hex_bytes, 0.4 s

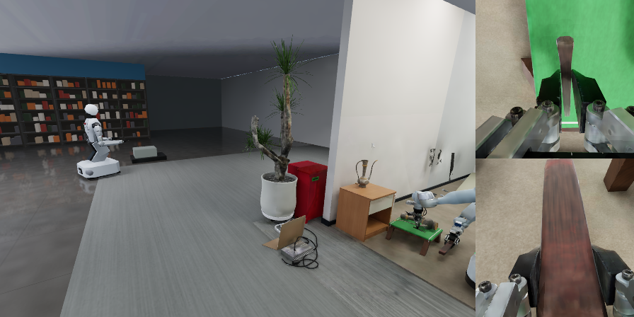R 1826 1204 1691, -72 52 -47, -54 1 84, 40. L 1612 1081 1784, 8 99 -10, 84 -2 55, 10. Camera 1271, 0 24 97, 100 0 0

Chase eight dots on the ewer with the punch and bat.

9E57CF3A38097FF804FFF80A92964573BB08932FFF
